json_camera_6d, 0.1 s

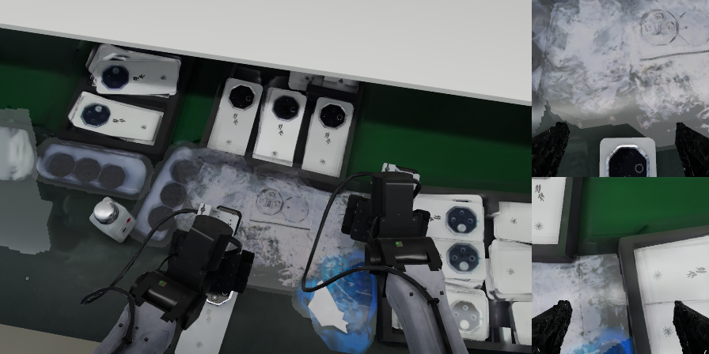R 204 64 883, 16 -17 97, 97 22 -12, 85. L -81 127 887, 17 -15 97, 95 28 -12, 90. Camera 951, 0 -37 -93
{"right": {"position": [0.204, 0.064, 0.883], "rotation": [0.193, -0.960, -0.203, 0.968, 0.220, -0.123], "gripper": 0.085}, "left": {"position": [-0.081, 0.127, 0.887], "rotation": [0.259, -0.946, -0.194, 0.951, 0.284, -0.118], "gripper": 0.090}}

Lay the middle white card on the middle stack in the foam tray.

{"right": {"position": [0.201, 0.060, 0.873], "rotation": [0.198, -0.954, -0.223, 0.970, 0.223, -0.094], "gripper": 0.085}, "left": {"position": [-0.092, 0.172, 0.877], "rotation": [0.260, -0.954, -0.151, 0.954, 0.278, -0.110], "gripper": 0.090}}
